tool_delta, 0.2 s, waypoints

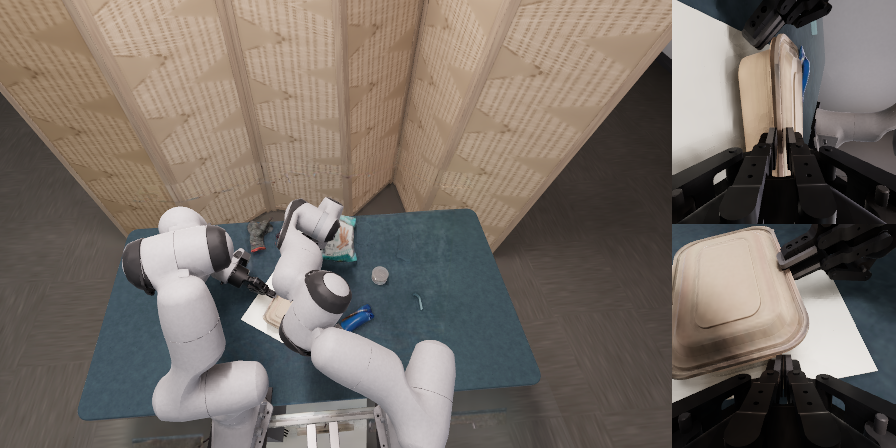R -138 1186 568, -44 72 -54, -79 -1 62, 1. L -219 1158 490, 87 34 -35, 30 -94 -18, 9. Camera 1223, 1 82 57, 100 -1 0

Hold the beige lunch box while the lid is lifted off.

R501496510502500500499 L510503497501502504491
